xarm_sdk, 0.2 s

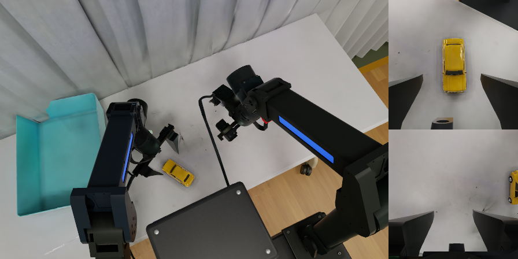R 359 -192 145, 12 13 -98, -31 95 9, 61. L 343 23 88, -47 -29 -84, -51 86 -1, 76. Camera 186 7 844, 28 -12 -95, -40 -92 0
right.set_servo_cartesian([359.1, -191.8, 145.2, 174.8, 9.2, -162.6])
right.set_gripper_position(615)
left.set_servo_cartesian([342.7, 22.6, 88.1, -179.4, -33.3, -149.6])
left.set_gripper_position(761)

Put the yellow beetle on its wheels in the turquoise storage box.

right.set_servo_cartesian([357.8, -190.3, 142.9, 174.4, 8.7, -162.5])
right.set_gripper_position(604)
left.set_servo_cartesian([337.7, 23.6, 86.2, -180.8, -34.3, -148.9])
left.set_gripper_position(754)
